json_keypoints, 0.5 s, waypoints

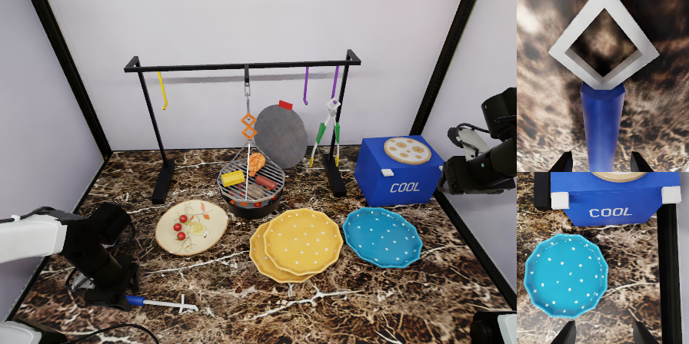R 268 -400 231, 49 0 -87, -1 -100 -1, 46. L 152 307 21, -4 -21 -98, 99 -12 -1, 44. Camera -173 13 659, 76 -1 -65, -2 -100 -2
{"right": {"points": [208.5, -400.5, 335.0, 268.0, -367.7, 230.8, 267.4, -433.2, 230.4]}, "left": {"points": [156.7, 331.6, 138.3, 183.8, 302.8, 20.6, 120.1, 310.8, 21.5]}}

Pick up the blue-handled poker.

{"right": {"points": [207.8, -401.9, 334.6, 267.4, -368.3, 230.6, 267.3, -434.3, 230.1]}, "left": {"points": [154.2, 329.4, 132.7, 173.4, 301.4, 15.2, 127.3, 307.6, 15.4]}}
